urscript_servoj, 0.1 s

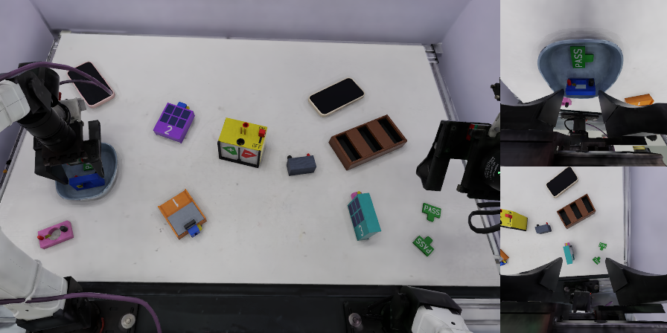R joints -9 52 68 -63 -3 -4, 217 -332 249, 69 -5 -72, -7 -100 1, 95. L joints 11 105 72 -56 1 -3, 292 358 49, 3 0 -100, 23 -97 1, 76. Camera -2 8 698, 44 -3 -90, 0 -100 3
servoj([-0.1639, 0.9026, 1.1888, -1.0938, -0.0592, -0.0700]) # right
rq_move(1) # right
servoj([0.1911, 1.8248, 1.2574, -0.9830, 0.0172, -0.0453]) # left
rq_move(50) # left

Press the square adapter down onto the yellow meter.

rq_move(0) # right
servoj([0.1899, 1.8627, 1.2190, -0.9147, 0.0157, -0.0468]) # left
rq_move(49) # left
